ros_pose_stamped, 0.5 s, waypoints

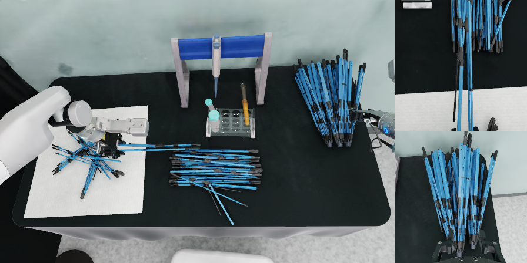R 531 -396 182, 64 -2 -77, -5 -100 -2, 40. L 454 311 115, 8 -14 -99, -100 -2 -7, 27. Camera 152 -11 876, 42 10 -90, 3 -100 -9
right_pose: {position: {x: 0.5311, y: -0.3964, z: 0.1816}, orientation: {x: -0.940, y: 0.028, z: -0.340, w: 0.001}}
right_gripper: {position: 0.0399}
left_pose: {position: {x: 0.4539, y: 0.3106, z: 0.1154}, orientation: {x: 0.709, y: -0.701, z: 0.077, w: 0.024}}
left_gripper: {position: 0.0274}

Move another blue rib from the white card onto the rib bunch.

right_pose: {position: {x: 0.5311, y: -0.3964, z: 0.1816}, orientation: {x: -0.940, y: 0.028, z: -0.339, w: 0.001}}
right_gripper: {position: 0.0395}
left_pose: {position: {x: 0.4421, y: 0.1629, z: 0.1008}, orientation: {x: 0.703, y: -0.707, z: 0.080, w: 0.022}}
left_gripper: {position: 0.0000}
